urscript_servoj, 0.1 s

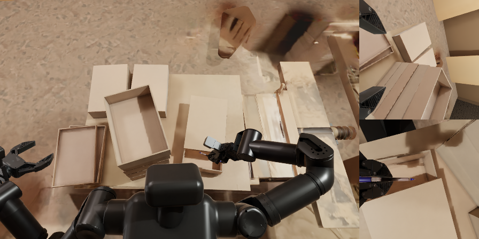R joints 76 -117 -43 -128 -69 36 -2, 311 -185 146, 13 31 -94, 92 -39 0, 8. L joints 28 36 77 -119 11 48 -94, 264 550 427, 71 -41 -57, -49 -87 2, 103. Camera 1 -33 1341, 40 2 -91, 2 -100 -1
servoj([1.3265, -2.0417, -0.7579, -2.2277, -1.2090, 0.6352, -0.0295]) # right
rq_move(236) # right
servoj([0.4963, 0.6227, 1.3377, -2.0751, 0.1882, 0.8326, -1.6374]) # left
rq_move(0) # left

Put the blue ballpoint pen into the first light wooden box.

servoj([1.3256, -2.0992, -0.7499, -2.2121, -1.1333, 0.6154, 0.0442]) # right
rq_move(255) # right
